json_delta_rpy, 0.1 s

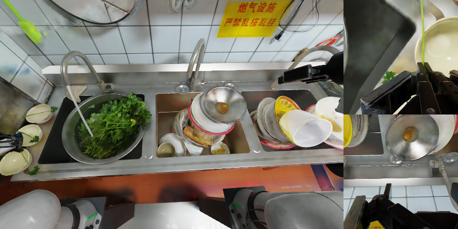R 353 -404 634, 51 2 -86, -1 100 1, 88. L 277 638 320, 2 8 -100, -59 81 5, 5. Camera 74 -3 937, 50 -6 -87, -6 -100 3

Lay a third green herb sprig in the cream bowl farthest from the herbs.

{"left": {"position": {"x": -1.1, "y": 2.9, "z": 0.0}}}
